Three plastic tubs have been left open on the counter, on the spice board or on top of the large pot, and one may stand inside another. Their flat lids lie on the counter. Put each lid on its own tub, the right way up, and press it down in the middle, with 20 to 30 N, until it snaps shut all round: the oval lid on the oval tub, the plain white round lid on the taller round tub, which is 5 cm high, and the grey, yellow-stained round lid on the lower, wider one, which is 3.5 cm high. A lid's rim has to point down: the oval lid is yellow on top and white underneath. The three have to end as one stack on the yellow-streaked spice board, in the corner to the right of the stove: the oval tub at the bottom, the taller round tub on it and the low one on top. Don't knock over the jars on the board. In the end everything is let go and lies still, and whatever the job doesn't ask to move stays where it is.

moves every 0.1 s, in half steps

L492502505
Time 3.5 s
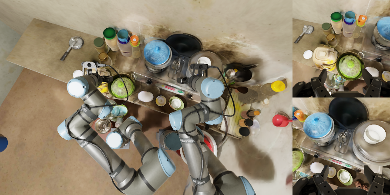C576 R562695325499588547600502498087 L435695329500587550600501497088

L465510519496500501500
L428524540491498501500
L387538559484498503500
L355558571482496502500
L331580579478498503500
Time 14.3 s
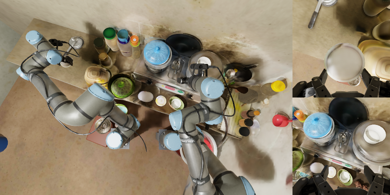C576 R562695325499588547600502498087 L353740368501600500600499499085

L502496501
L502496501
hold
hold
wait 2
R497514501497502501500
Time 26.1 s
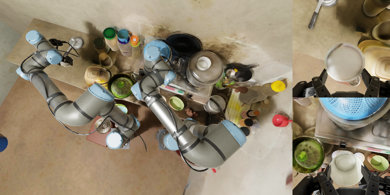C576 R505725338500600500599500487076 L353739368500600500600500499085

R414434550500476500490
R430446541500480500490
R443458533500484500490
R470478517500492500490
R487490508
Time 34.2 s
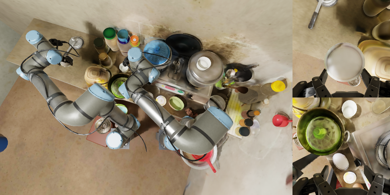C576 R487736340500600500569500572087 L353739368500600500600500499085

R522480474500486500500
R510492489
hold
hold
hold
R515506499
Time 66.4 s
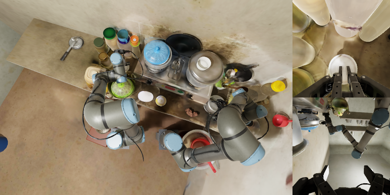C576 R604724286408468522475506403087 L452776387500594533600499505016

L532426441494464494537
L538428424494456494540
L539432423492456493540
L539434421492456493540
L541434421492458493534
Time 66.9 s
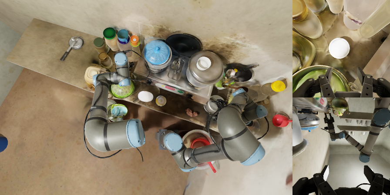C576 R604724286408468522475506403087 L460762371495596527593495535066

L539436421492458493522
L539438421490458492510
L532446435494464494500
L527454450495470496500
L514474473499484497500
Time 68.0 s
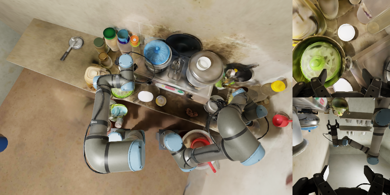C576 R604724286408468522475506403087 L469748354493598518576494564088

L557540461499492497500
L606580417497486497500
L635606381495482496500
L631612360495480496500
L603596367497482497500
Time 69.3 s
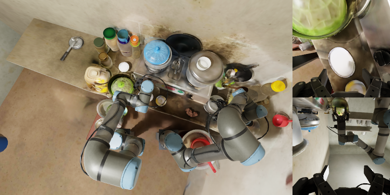C576 R604724286408468522475506403087 L498774323494599513565494576088

L511516500497486497500
L522534499496474494500
L530548498493462491500
L536560496491454490500
L537566492489450490500
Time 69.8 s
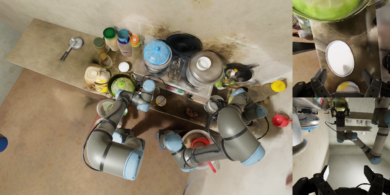C576 R604724286408468522475506403087 L504783322497600507543495590088

L538564490488452491500
L534558489489456494500
L527548489491464495500
L519530494495476496500
L510516497496490499500
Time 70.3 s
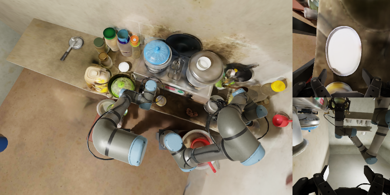C576 R604724286408468522475506403087 L510793321500600501516499599088

L503506499
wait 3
L501502498
L501504498
L501506498
L501506498
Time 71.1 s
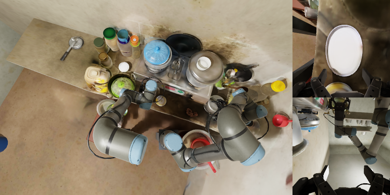C576 R604724286408468522475506403087 L510794320500600500515500599088

L501506498
L501506498
L501508498
L501506498
L501506498
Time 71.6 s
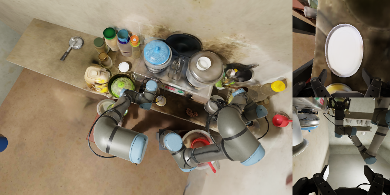C576 R604724286408468522475506403087 L511795320500600500515500599088

L501506498
L501508498
L501508498
L501508498500502500500
L501506498
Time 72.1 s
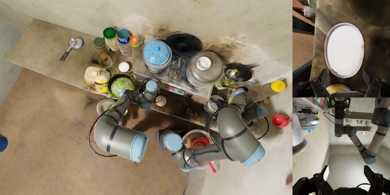C576 R604724286408468522475506403087 L511797320500600500515500599088

L501506498
L501506498
L501506498
L501506498
L498506499
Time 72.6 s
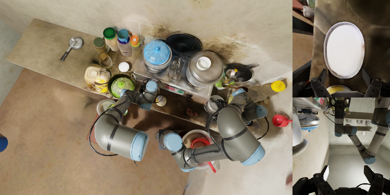C576 R604724286408468522475506403087 L511798320500600500516500599088

L498508499
L498506499
L501506498
L501506498
L501506498
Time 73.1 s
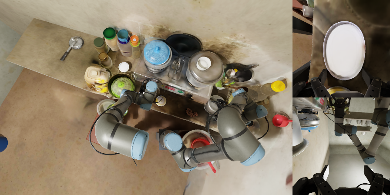C576 R604724286408468522475506403087 L511799320500600500516500599088

L499506497
L499504497
L498504499
L496504501
L494504500
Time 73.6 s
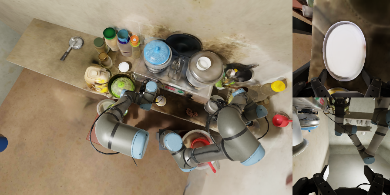C576 R604724286408468522475506403087 L511799320500600500516500599088

L494504500
L496502501
L496502501
L494502500
L494502500
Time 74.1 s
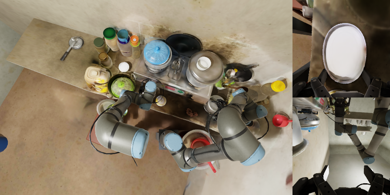C576 R604724286408468522475506403087 L510800320500600500516500599088

L494502500
L496500501
L494500500
L494500500
L496500501
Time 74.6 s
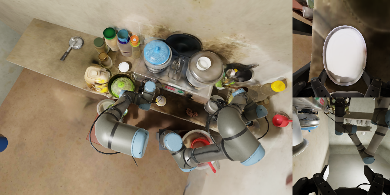C576 R604724286408468522475506403087 L508800320500600500516500599088

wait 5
L502500501
L503500499500500500492
L503500499500500500492
L500500500500500500493
L500500500500500500494
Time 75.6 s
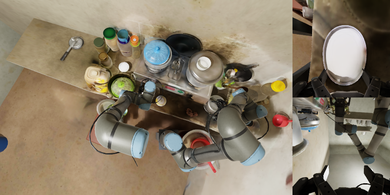C576 R604724286408468522475506403087 L508800321500600500516500599086

L500500500500500500494
L503500499500500500494
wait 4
L500492500
L500484500
L503468497501508496490
L506458494505516493490
L516448486510528491490
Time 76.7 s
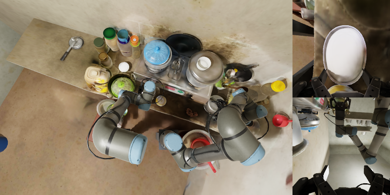C576 R604724286408468522475506403087 L510794320503600502522497597086

L521448478512534490490
L527446473513538488490
L527448472512538485490
L529448472512538485490
L527448472512538485490
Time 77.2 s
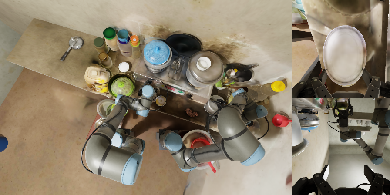C576 R604724286408468522475506403087 L516781314515598510549484586086

L527448472513538488490
L528448470513538488490
L530450470513540488490
L530448470512540485490
L530450470512540485490
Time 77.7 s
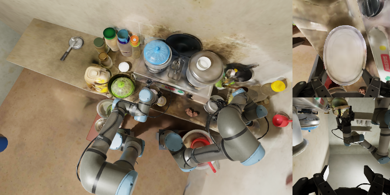C576 R604724286408468522475506403087 L523769308529595513570470564086

L528448470512538485490
L528450470513538488490
L528450470513538488490
L526458475510532489490
L522464480508526490490
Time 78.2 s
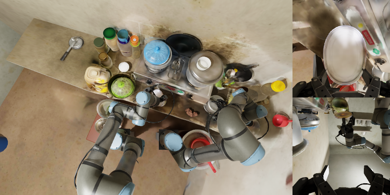C576 R604724286408468522475506403087 L529759302541590511581458540086

L510482491504512495490
L503492497
hold
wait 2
L502500501502502501490
L513498505505508498490
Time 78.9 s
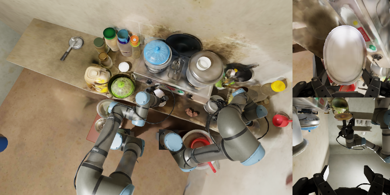C576 R604724286408468522475506403087 L530756301544589511582455534086

L528494510511518493490
L543490516514528490490
L556486520521536489490
L568484523526542486490
L582482521532548482490
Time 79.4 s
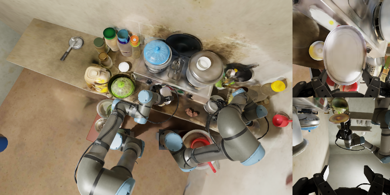C576 R604724286408468522475506403087 L542754305555583512583445505086

L589478519535554481490
L595478515540558478490
L598476510544560478490
L602478501549562477490
L602478494551562476490
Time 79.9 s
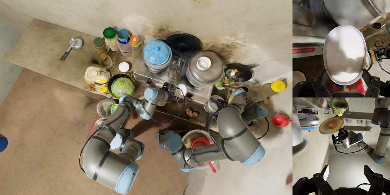C576 R604724286408468522475506403087 L564749307573568508562440449086

L598482487552562474490
L595482479554560473490
L589484471554558473490
L581488463554556473490
L574492461552552474490
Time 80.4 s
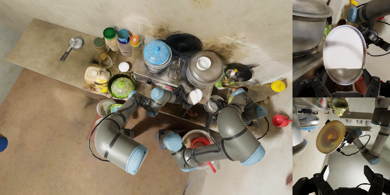C576 R604724286408468522475506403087 L585745301586550495516464408086

L564494457550548473490
L557496455546542474490
L545498457540538476490
L538500460535532479490
L529500468530526483490
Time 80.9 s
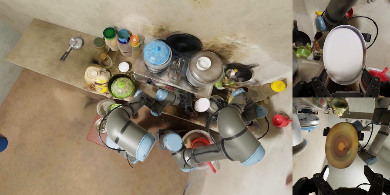C576 R604724286408468522475506403087 L596745292591537482482498402086

L520500473522518487490
L512500483513510492490
L506500494505504498490
hold
hold
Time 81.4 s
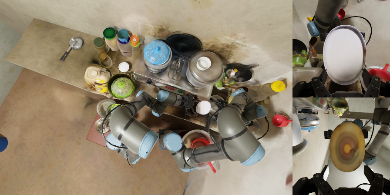C576 R604724286408468522475506403087 L598745289592534479476506403086

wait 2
R498498499
R496498499
R494498500
R494496500
R494496500
R494496500
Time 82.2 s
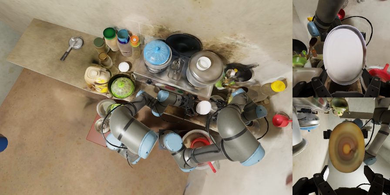C576 R603723286408468522475506403087 L598745289592534479476506403086

R494498500
R496498501
R496496501503500499500
R494496500
R494496500
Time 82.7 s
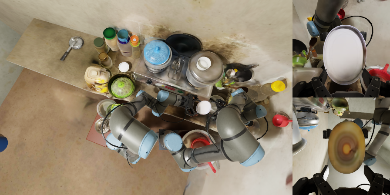C576 R602723286408468521475507403087 L598745289592534479476506403086

R494498500
R494498500
R494496500
R494496500
R496496501
